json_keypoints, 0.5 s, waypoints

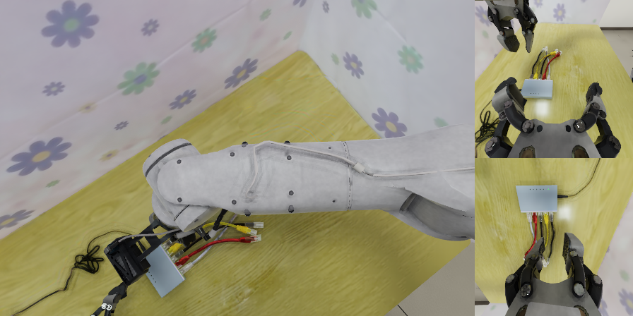R 475 2 109, 2 32 -95, 100 0 2, 35. L 380 113 113, 4 -97 -24, -100 -4 0, 120. Camera 364 -76 758, 21 -16 -96, -63 -78 -1
{"right": {"points": [472.6, -36.4, 222.6, 447.3, 2.5, 108.5, 502.7, 2.2, 109.6]}, "left": {"points": [375.0, 229.3, 142.0, 309.6, 110.2, 112.9, 449.7, 115.8, 112.7]}}

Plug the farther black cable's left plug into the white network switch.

{"right": {"points": [472.1, -35.3, 223.7, 446.5, 3.8, 109.7, 502.7, 3.5, 110.8]}, "left": {"points": [375.6, 228.8, 142.5, 309.9, 109.7, 113.7, 450.0, 115.0, 113.6]}}
